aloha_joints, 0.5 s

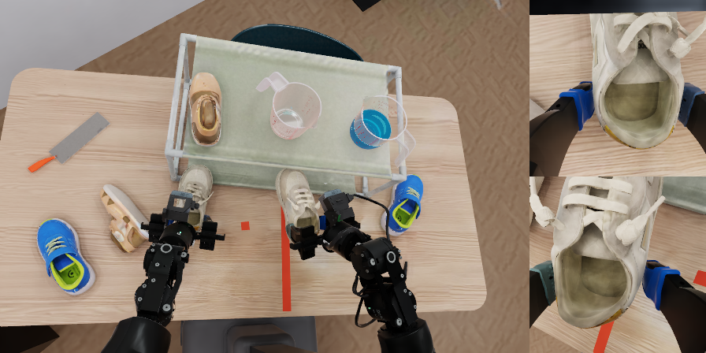R joints 1 8 -19 103 20 -5 -58, 258 -10 129, 38 40 -83, 28 -91 -31, 65. L joints -9 -41 33 72 -49 0 24, 287 226 45, 53 -12 -84, -15 -99 5, 64. Camera 155 199 864, 27 -17 -95, -2 -99 17
[-0.152, -0.718, 0.568, 1.262, -0.850, 0.003, 0.415, 0.67, 0.021, 0.143, -0.323, 1.792, 0.345, -0.092, -1.010, 0.68]

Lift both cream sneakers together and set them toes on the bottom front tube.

[-0.117, -0.773, 0.548, 1.387, -0.878, 0.045, 0.468, 0.80, 0.179, 0.051, -0.524, 1.461, 0.349, -0.134, -0.824, 0.25]
